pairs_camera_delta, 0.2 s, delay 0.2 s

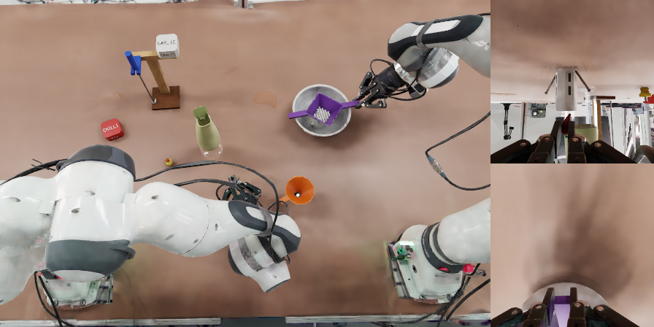R 380 -204 1096, -49 38 79, 19 93 -32, 19. L -39 53 1019, -34 -71 61, -93 34 -12, 9. Camera 1055, -1 -33 -94

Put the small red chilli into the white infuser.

R: position x=+0 y=+0 z=+0 grip=-18 | L: position x=+2 y=+3 z=+9 rotation rx=-0.1 ry=+0.3 rz=-0.3 grip=-1
